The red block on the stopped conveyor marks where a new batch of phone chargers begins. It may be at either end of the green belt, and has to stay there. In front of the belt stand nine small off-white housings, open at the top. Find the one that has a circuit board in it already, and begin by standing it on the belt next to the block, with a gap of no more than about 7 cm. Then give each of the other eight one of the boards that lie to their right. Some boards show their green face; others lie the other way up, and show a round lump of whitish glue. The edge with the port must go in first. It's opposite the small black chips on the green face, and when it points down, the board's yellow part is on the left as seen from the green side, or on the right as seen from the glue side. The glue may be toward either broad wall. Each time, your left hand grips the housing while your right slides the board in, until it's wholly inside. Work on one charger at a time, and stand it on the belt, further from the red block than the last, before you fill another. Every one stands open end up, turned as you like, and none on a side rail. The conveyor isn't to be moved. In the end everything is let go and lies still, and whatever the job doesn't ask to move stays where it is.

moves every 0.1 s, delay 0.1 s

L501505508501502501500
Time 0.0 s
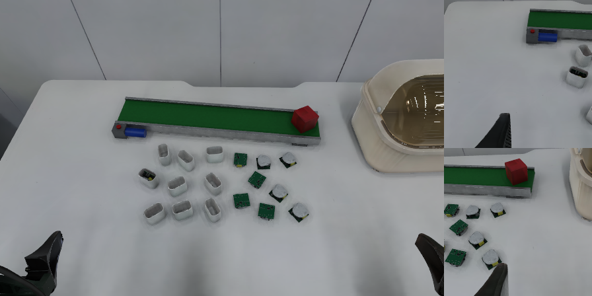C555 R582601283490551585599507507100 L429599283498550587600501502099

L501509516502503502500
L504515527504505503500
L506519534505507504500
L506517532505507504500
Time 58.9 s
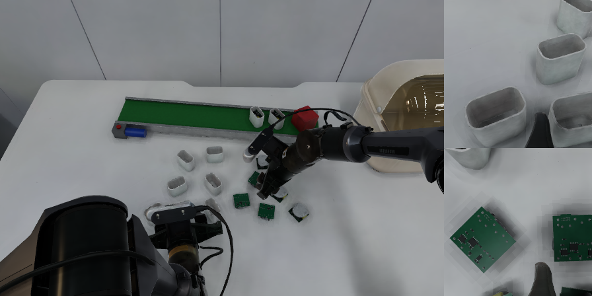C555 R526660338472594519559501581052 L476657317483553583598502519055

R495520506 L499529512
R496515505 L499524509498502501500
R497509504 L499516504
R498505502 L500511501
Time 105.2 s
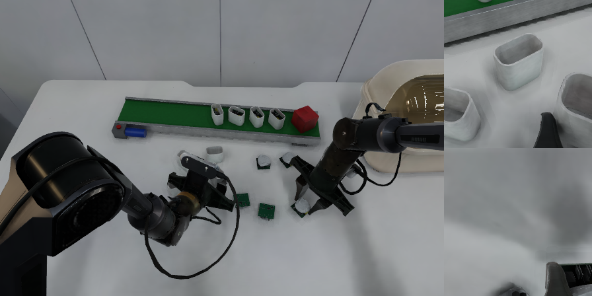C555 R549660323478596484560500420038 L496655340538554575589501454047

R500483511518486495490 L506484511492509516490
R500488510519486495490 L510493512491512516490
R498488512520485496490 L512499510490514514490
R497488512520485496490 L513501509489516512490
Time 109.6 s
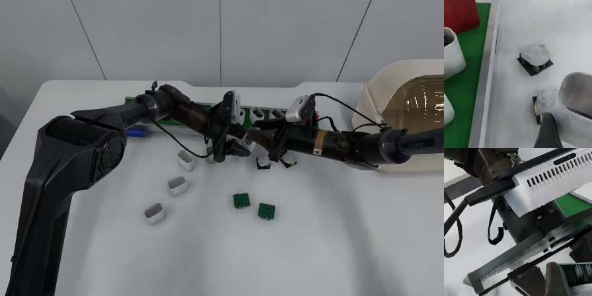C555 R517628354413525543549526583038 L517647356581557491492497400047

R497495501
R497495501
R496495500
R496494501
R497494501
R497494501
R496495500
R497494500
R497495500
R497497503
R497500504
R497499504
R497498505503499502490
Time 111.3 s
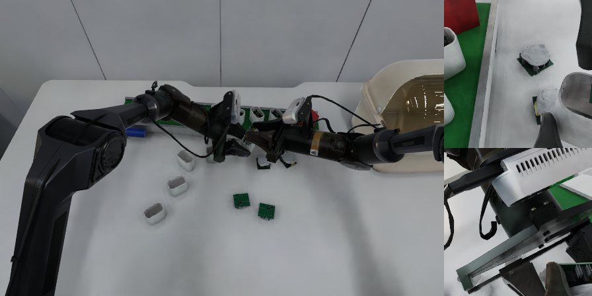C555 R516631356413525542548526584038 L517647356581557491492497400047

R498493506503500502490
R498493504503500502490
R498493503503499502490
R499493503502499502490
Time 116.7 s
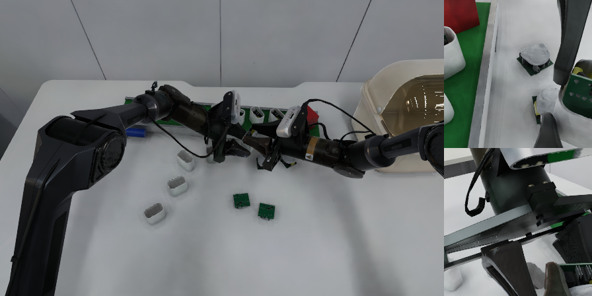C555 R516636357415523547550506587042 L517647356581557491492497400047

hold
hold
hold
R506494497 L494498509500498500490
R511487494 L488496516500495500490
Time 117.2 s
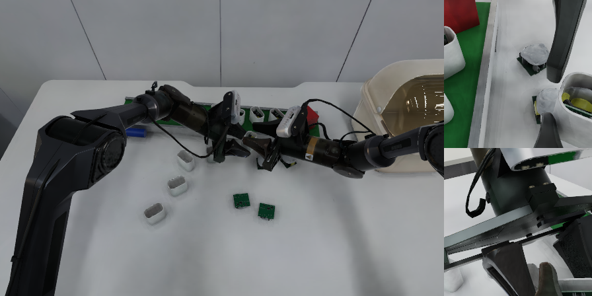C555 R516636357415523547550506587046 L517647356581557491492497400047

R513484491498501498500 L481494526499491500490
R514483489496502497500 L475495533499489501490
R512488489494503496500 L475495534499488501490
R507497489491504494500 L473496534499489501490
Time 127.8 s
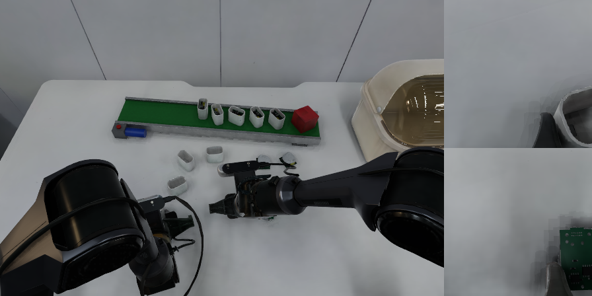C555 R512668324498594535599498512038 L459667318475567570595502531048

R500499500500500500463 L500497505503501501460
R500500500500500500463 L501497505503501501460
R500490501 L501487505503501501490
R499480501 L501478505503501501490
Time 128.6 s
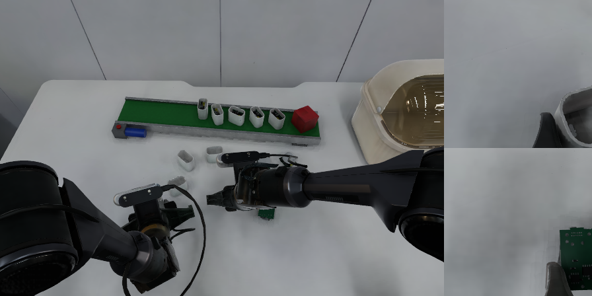C555 R511657325496594534600501509037 L460654320477565572595500530048

R491473489485514511490 L504479503505521511490
R489476487484514512490 L507485504506523511490
R487478486483512513490 L510489503506524511490
R487478485483512514490 L513491503507525510490
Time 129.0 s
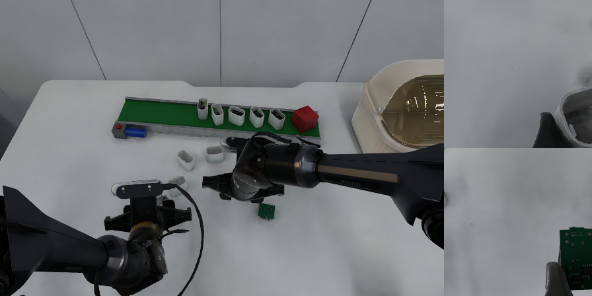C555 R508649323489597520599513491037 L461648320486562577599509511048

R486478485483511514490 L515493502507525509490
R485478485482510514490 L517493502507525508490
R484476486482509515490 L519493502507524506490
R484475486482508516490 L520493502507524505490
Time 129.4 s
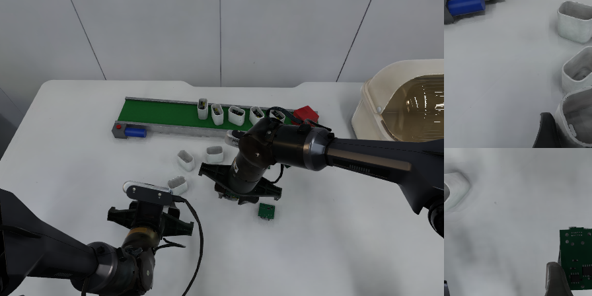C555 R504644319478597504594522474037 L466648319502560580597519483048

R483474486482507517490 L520493501507524504490
R482472487483507517490 L521493501506525503490
R481471487483506518490 L523493500506525502490
R480469488483506518490 L525492498506526500490
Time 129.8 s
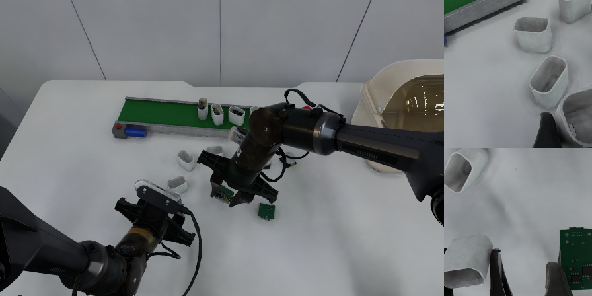C555 R499638316462592488586530459037 L472648319520558579588525459048

R480468488483505519490 L526493496506526499490
R480468488483504519490 L527493495505526498490
R481469488483504519490 L527493494505526497490
R482470488483504519490 L527495492504525497490
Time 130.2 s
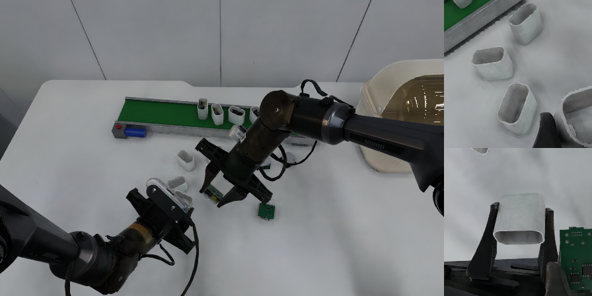C555 R493630313445580476576536446037 L479647318541556572573527437048

R483472490483504520490 L526497490503526497490
R484474491483504519490 L525498488502525497490
R489483492487502514490 L520496492502518497490
R494495490490501511490 L518495492502516496490
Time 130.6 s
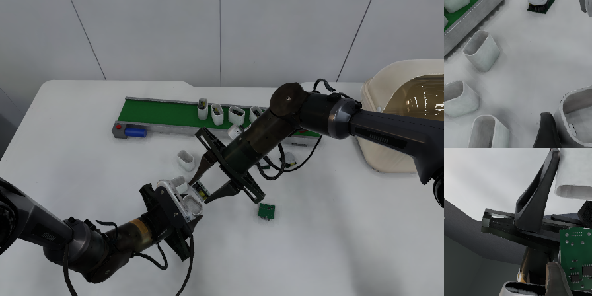C555 R488622312429563468565540435037 L485648315558556559554528421048

R497503489492501509490 L515496494502515496490
R497506489493501508490 L513497494502514496490
R498505491495501506490 L512496495501511495490
R499504494497501504490 L510495496501508495490
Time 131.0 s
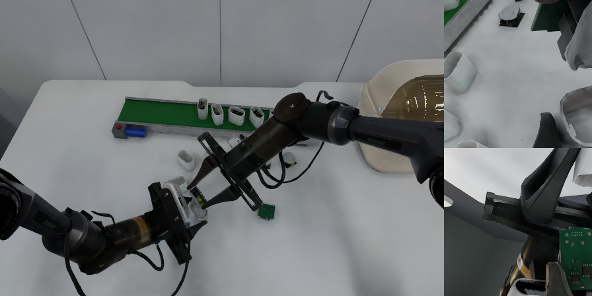C555 R487624309424555464561539431037 L488648313567555550542528414048

R499505495499501503490 L509495498501506496490
R500506496 L508495498501505496490
R500506496 L508495498501505496490
R499503496 L507496498500504496490
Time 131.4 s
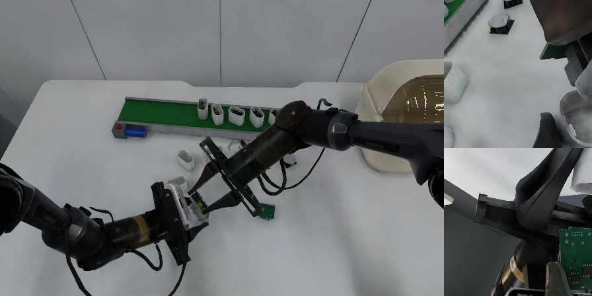C555 R488626308423553464560539431037 L489648312570554546537528411048

R499500497 L507495499501503496490
R498498498 L506495500501502496490
R498498498 L506495500501501496490
R498498498 L506495500501501496490
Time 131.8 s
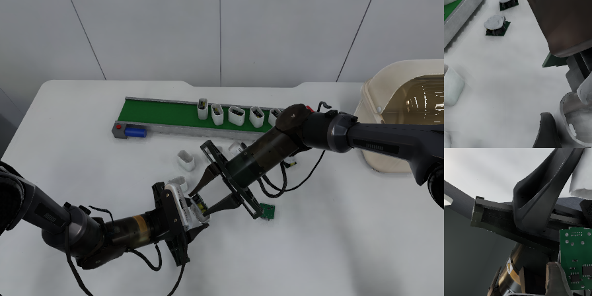C555 R488627307423553464560540431037 L489648311571554545536528411048

R499498498 L506495500501501496490
R499498498 L505495500501501497490
R499498498 L505495500501501497490
R498498498 L505496500501501497490
R498498498 L504496500500501497490
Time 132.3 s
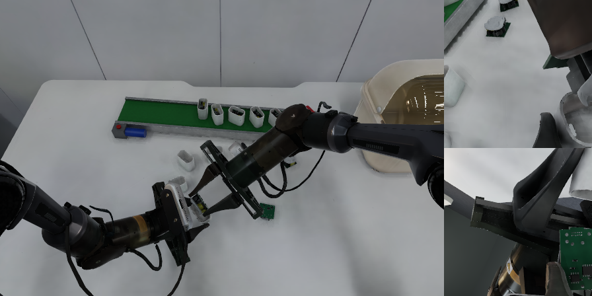C555 R488627307423553464560540430037 L489648312571554545536527411048

R499498499 L504495500501501497490
R499498499 L505495500501501497490
R499498498 L505496500500501497490
R499498498 L505496500501501497490
R499499498 L505496500501501497490
R499502498 L505495500501501497490
R499505498 L505495500501501497490
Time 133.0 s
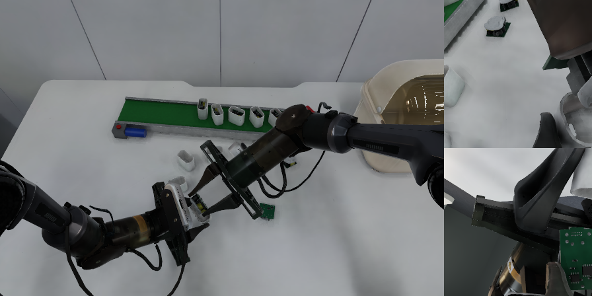C555 R488627307423553464560540430037 L489648312571554545536527411048

R499505498 L504496500501501497490
R499506498 L504496500501501497490
R499506497 L505495500501501497490
R498507497499501501490 L505495500501501497490
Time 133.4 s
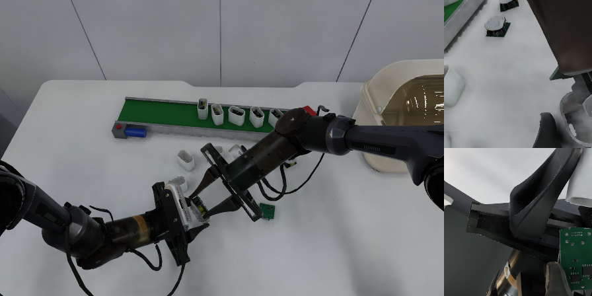C555 R488629307423553464560540430037 L489648312571554545536527411048

R498505497 L504496501501501497490
R498504498 L504496500501501497490
R499504498 L505495500501501497490
R499503498 L505495500501501497490
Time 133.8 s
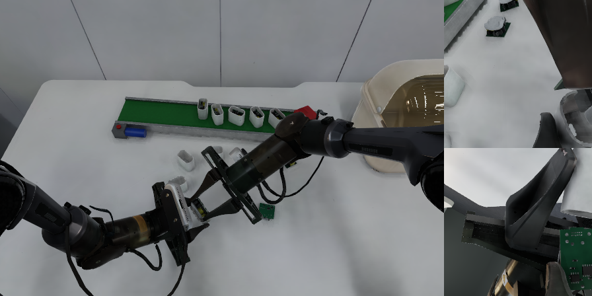C555 R488631307423553465559539429037 L489648312571554545536527411048

R499501498 L505496500501501497490
R499500498 L504496500501501497490
R499499498 L505495500501501497490
R499499498 L505495501501501497490
R499499498 L504496500501501497490
R499499498 L504496500500501497490
R499499498 L505496500501501497490
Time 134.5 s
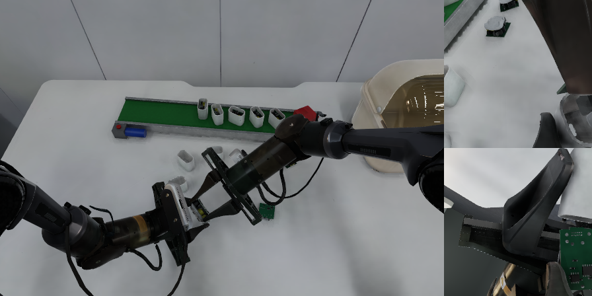C555 R488632307423553465559539429037 L489648312571554545536527411048

R499499499 L505496500501501497490
L505495500501501497490
L505495500501501497490
L504496500501501497490
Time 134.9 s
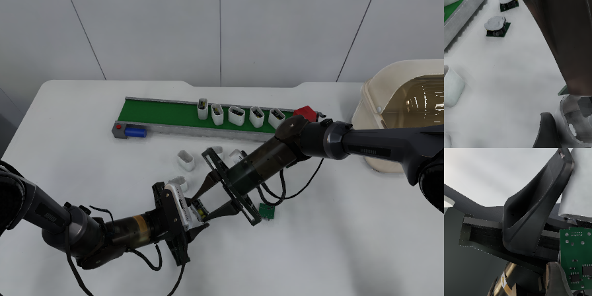C555 R488632307422552465558539429037 L489648312571554545536527411048

L504496500501501497490
R499500496 L505495500501501497490
R499501494 L505496500501501497490
R500504495 L505496500501501497490
R500505497 L504495500501501497490
R501506499499500500490 L505495500501501497490
R501508500498501499490 L505496501501501497490
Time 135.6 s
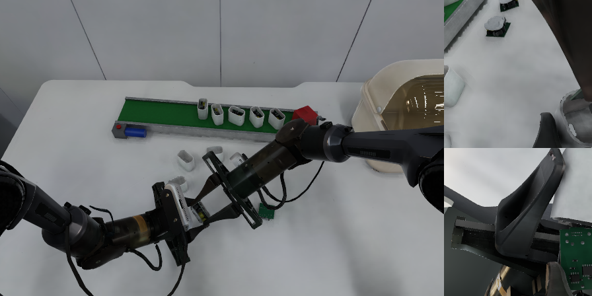C555 R488633305422552465558539429037 L489648312571554545536527411048

R501508503494502496490 L504496500501501497490
R500507505490502494490 L504495500501501497490
R499504505491502494490 L505495500501501497490
R500505504492501494490 L505495500501501497490
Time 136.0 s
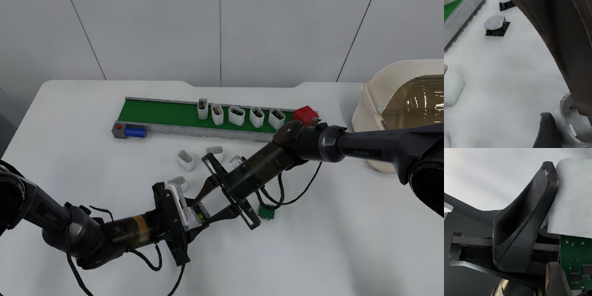C555 R487635306423552463558533425037 L489648311571554545536527411048

R500506504493500495490 L505495501501501497490
R500506504493500495490 L505495501501501497490
R501505503495500496490 L505494501501501496490
R502504502498500497490 L506493501501501496490
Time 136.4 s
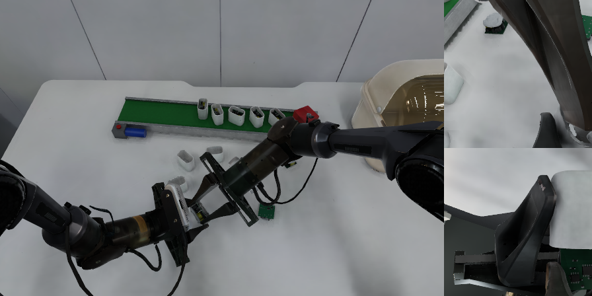C555 R487637307425552460558524422037 L489649311571555545536527411048

R502503502 L506493501501501496490
R502503502 L506493501501501496490
R502503501 L506493501501501496490
R502503501 L506493501501501496490
R502503502 L506493501501501496490
R502503502 L506493501501501496490
R502503502 L506493501501501496490
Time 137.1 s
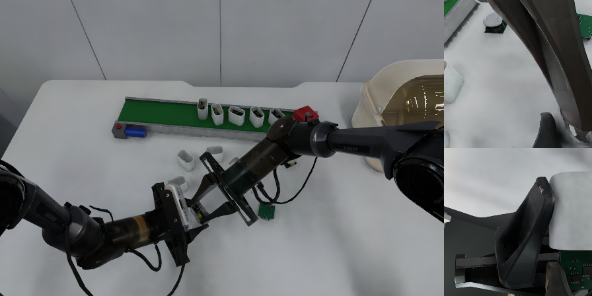C555 R487637307425552459558522421037 L489649311571555545536527411048

R502503502 L505494501502501496490
R502503502 L505494502502501497490
R501504502 L504494502502501497490
R501504501 L504494501502501498490
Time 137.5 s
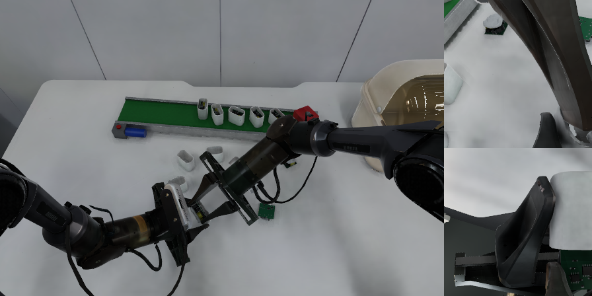C555 R487636307425552459558522422037 L489648311571554545536526411048

R501503501 L504495501502501498490
R501503501 L504495501502501498490
R501504500 L504495501502501498490
R501503500 L504495501502501498490
R501503500 L504495501502501498490
R501504501 L504495501
R501504501 L504495501
R501504501 L504495501
R501504501 L503496501
R501504501 L503496500
R501504501 L503496501
R500503501 L503496501
R500503501 L503496500
R500502501 L503496501
R501503501 L503496501
R501502501 L503495501
R500502501 L503495500
R500502500 L503495501
R500502501 L503495501
R501503501 L503495501
R501502501 L503495501
R500502501501500499514 L503496500
R500502501501500499509 L502497500
R505494501501500499506 L500498508503499502490
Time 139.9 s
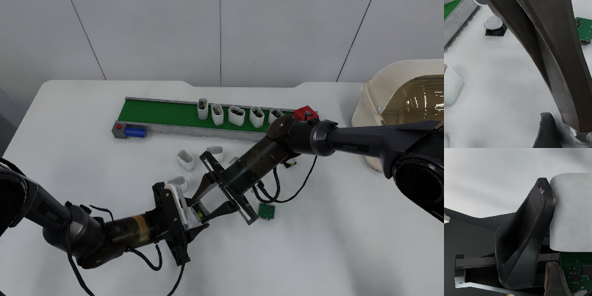C555 R487637308426553459559521422042 L490648312572553545536526411048

R509482502 L496503515503497506490
R517476504502499499500 L492505528505495511490
R524472505504497498500 L486508538506491515490
R520474502503496499500 L484512530503492514490
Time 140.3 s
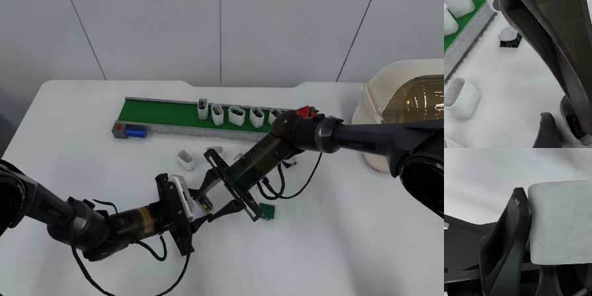C555 R491636309428556460560521423046 L491646318570551550537534413048

R518483503506494497500 L481514529501490515490
R519493504508492495500 L480514532500489516490
R518497504509492494500 L479514532499489517490
R519499505509491493507 L478513533497488516490
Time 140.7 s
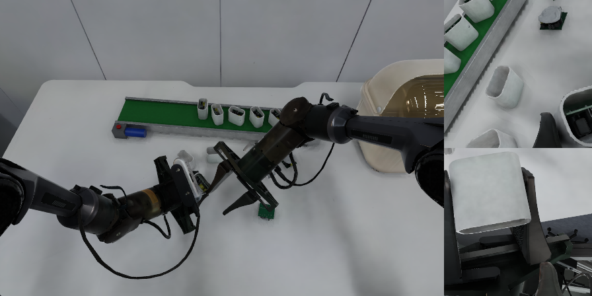C555 R497635312434564460565523428046 L487646330558556559540544420048

R519500506509491493507 L478513534495487516490
R519500506508491493500 L478513533493487515490
R519502506508491493500 L478514533490487513490
R519504506508491492500 L478515532487487511490
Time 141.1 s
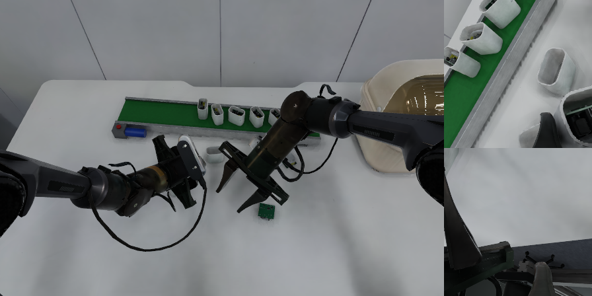C555 R504638315444574462574523437052 L484645344543561567543551426048

R519506506508491492500 L478515532486487510490
R520507506507491491500 L479516533484487506490
R520507507507491491500 L481516532482489503490
R520506508507491491500 L482516530481489501490
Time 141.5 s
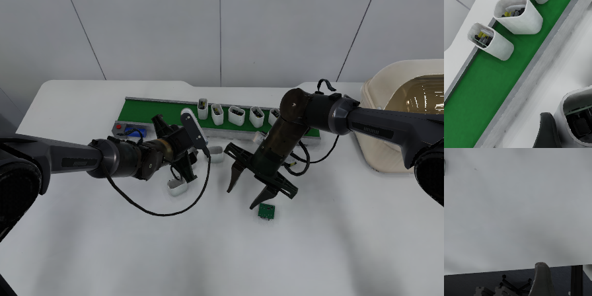C555 R510642318456583465582521446052 L479645359530569566550548428048

R520507508507490490500 L484516527481491498490
R514502504505493493500 L489516515484495498490
R514503504505493493500 L493515517484498494490
R515503505504493493500 L496514518483498492490
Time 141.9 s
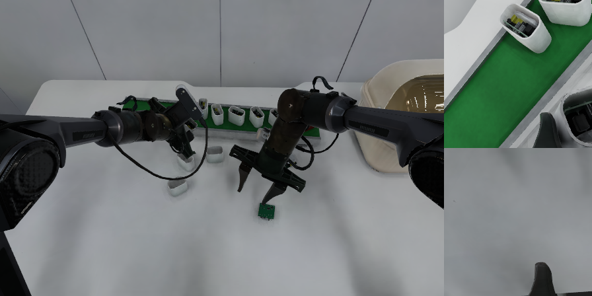C555 R517646321468589468588516455052 L476646371526575561558538428048

R517505507505491491500 L499512524484500489490
R520507508506489489500 L498511527484501486490
R518506506506490490500 L499511522486503486490
R516509504504490490500 L499509522488505484490
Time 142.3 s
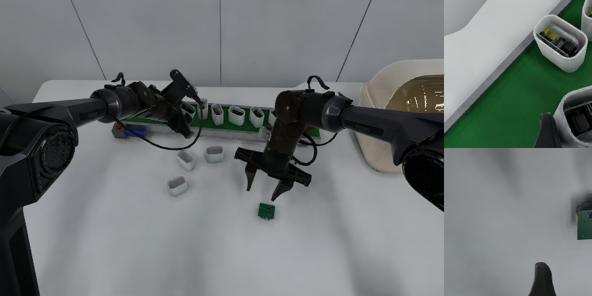C555 R523650325481594472593508464052 L475646383533577554563524426048

R514513504503490490500 L499508524490506482490
R509510502502492493500 L500508515492506485490
R503510498500494496500 L500507512494507485490
R498510496499497499500 L501506512495508485490
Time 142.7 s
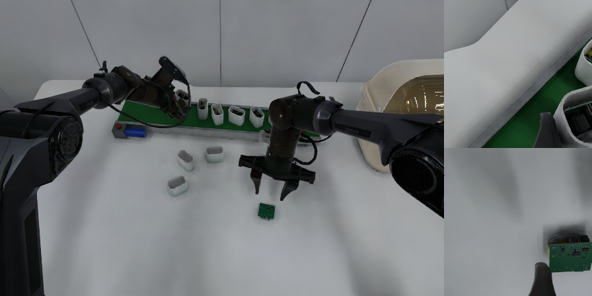C555 R528656326493596474596499472052 L472647394546573550565511424048

R496506496 L506515507496508487490
R496500497 L511524499496507489490
R497496496 L512529493496506493490
R497496495 L512529490496505495490
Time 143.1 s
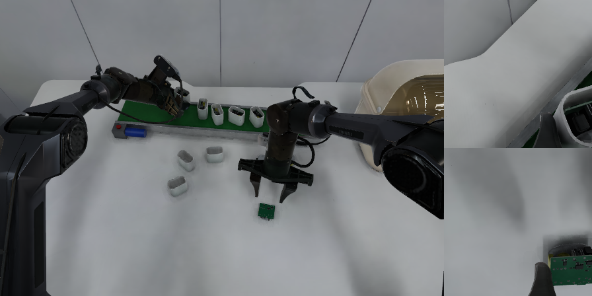C555 R528659326494596474596498473052 L472651400555568549563505422048

R497496495 L511522490496504496490
R497495495 L511516490496503496490
R498495495 L509510490496503496490
R498495495 L507507490496503497490
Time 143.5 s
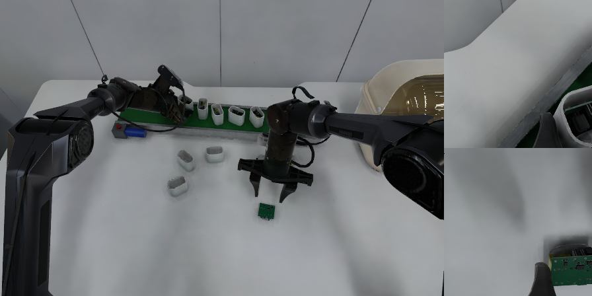C555 R528659327494596474596498473052 L474657399556568547562504421048

R498496495 L507506490496503497514
R498495495 L506506490496503497509
R498495495 L506506490496503497506
R498495495 L506506490496503497500
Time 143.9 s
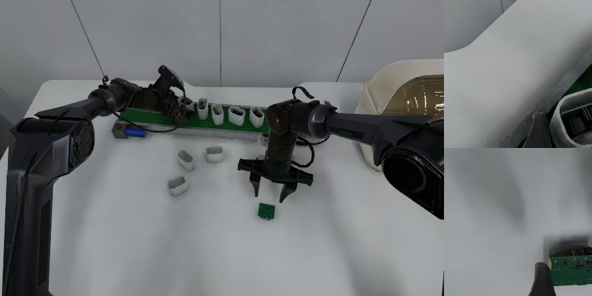C555 R528659327494596474596498473052 L474657399556568548562504421057

R498495495 L506506490496503497500
R498495495 L506506489496503496500
R498496496 L501499485496504496500
R498496497 L494492482496503497500
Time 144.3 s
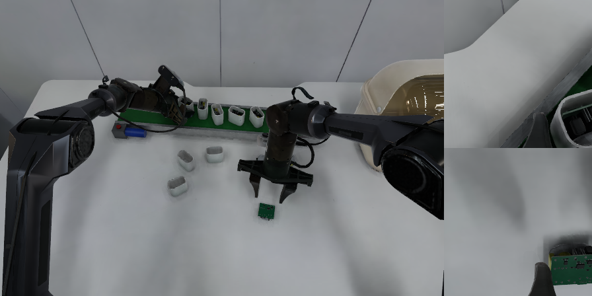C555 R528659326495596473597498474052 L474657399556567548562504422056

R499496498 L490480477496501497500
R499496498 L487469474496498497500
R499496498 L489471477497497497500
R499497498 L497474475496491496500
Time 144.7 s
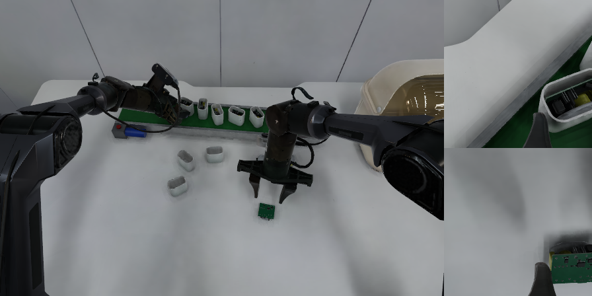C555 R528659326495596474597498474052 L471651394556568547563503422056

R500497498 L504476473495484495500
R500497498 L506479470494478495506
R500498498 L510481468494477495506
R500498499 L510485465494477495500
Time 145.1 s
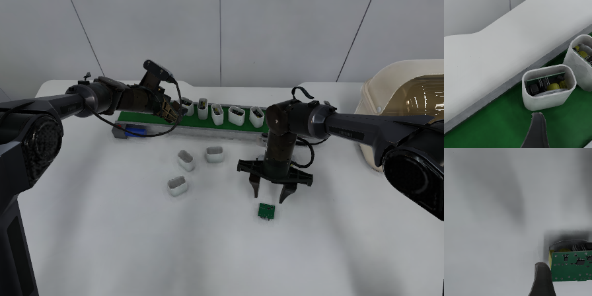C555 R528659326495596474597498475052 L470642386548568555576500435060

L508489463495477495500
L507493461496476495500
R499498499 L507496460496476495500
L507499458497476495500
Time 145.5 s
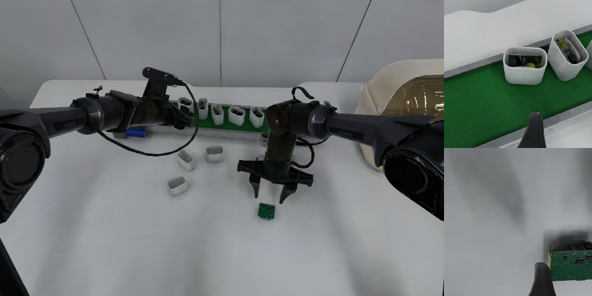C555 R528659326495596473597498475052 L473637375533569565591497458061

L506500457498476495500
L504501456499476496500
L503503455500476497500
L501504468500485498500
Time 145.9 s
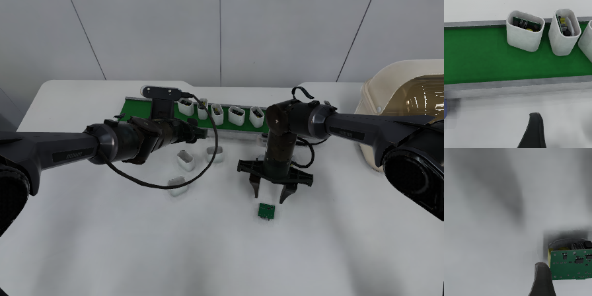C555 R528658325495596473597498475052 L475635362515568572599495484061

L498508467500485499500
L498510463501484500500
L498510467501486501500
L498514465502486503500
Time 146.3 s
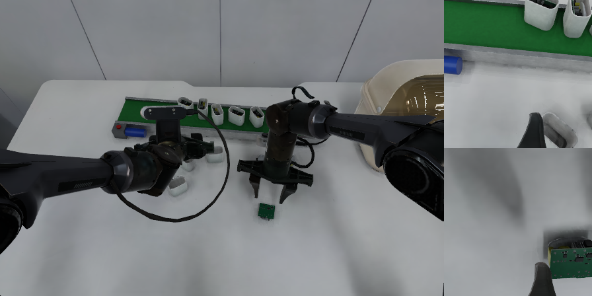C555 R528658325495596473597498475052 L476636351501565576600496502061

L497516462503486505500
L497518464503487505500
L496521463505487507500
L495522463507487509500
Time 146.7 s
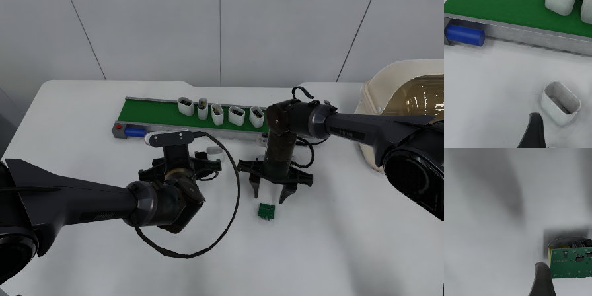C555 R527658325495596473597498475052 L476638340486560579599501517061

L495519469506490508500
L493523480503491504500
L492526490501491500500
L492527495499492499500
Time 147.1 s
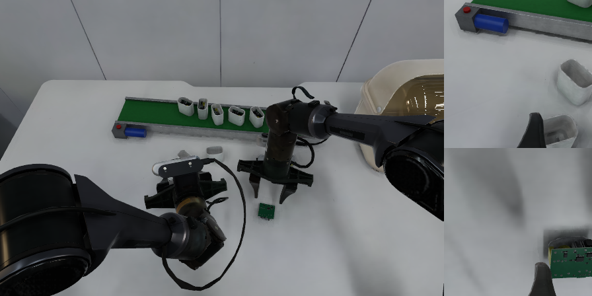C555 R527658325495596473597498475052 L476643332472551581596506528061

L495524497499493498500
L497519498499495498500
L497517498499496498500
L497516499498497498500
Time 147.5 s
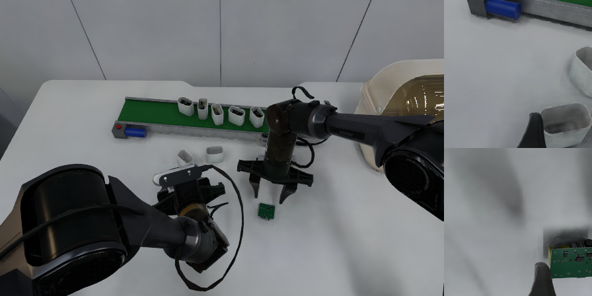C555 R527658325495596473597498475052 L475649332468551580593504535061

L497515500498498499500
L497515500498498499500
L497516501498498499500
L498513501
